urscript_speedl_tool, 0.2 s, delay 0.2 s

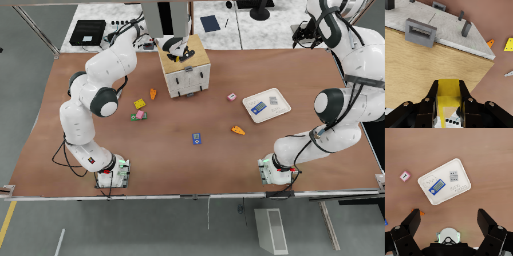R 564 708 780, 0 100 -3, 100 0 -9, 88. L -109 830 838, -17 94 28, -81 2 -58, 30. Camera 1192, -2 91 41, 100 2 0

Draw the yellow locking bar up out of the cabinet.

speedl(in_tool([0.000, 0.000, 0.000, 0.00, 0.00, 0.00]), a=5) # right
rq_move(0) # right
speedl(in_tool([0.012, -0.002, 0.030, 0.00, -0.02, 0.01]), a=5) # left
rq_move(255) # left
